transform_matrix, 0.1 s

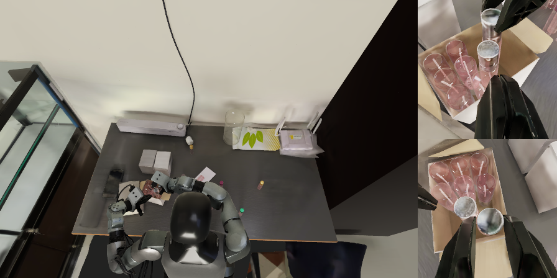R 273 198 109, 26 60 -75, 92 -38 1, 22. L 225 247 90, 58 -62 -52, -74 -67 -2, 0. Camera -114 -42 1103, 56 3 -83, 7 -100 1
right matrix: 0.284 0.924 0.256 0.273 0.699 -0.382 0.604 0.198 0.656 0.008 -0.754 0.109; gripper: 0.022
left matrix: 0.334 -0.743 0.580 0.225 -0.403 -0.669 -0.625 0.247 0.852 -0.025 -0.523 0.090; gripper: 0.000

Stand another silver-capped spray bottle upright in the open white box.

right matrix: 0.285 0.925 0.250 0.273 0.698 -0.379 0.607 0.199 0.657 0.002 -0.754 0.104; gripper: 0.011
left matrix: 0.363 -0.736 0.571 0.222 -0.397 -0.677 -0.620 0.248 0.843 -0.002 -0.538 0.085
